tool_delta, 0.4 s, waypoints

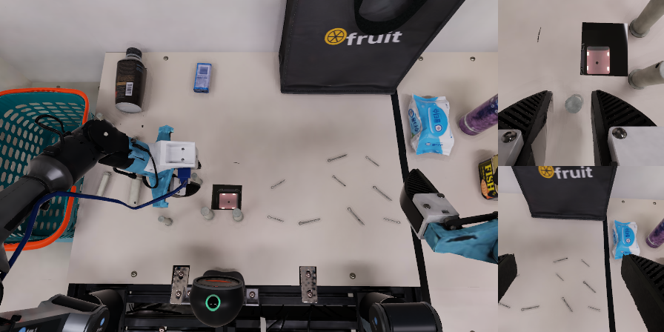R 259 360 90, -1 64 77, 100 -2 3, 96. L -130 640 170, 50 87 1, 0 1 -100, 33. Camera 691, -1 96 29, 100 1 0

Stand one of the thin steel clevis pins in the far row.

R500500500 L500500500499500501467
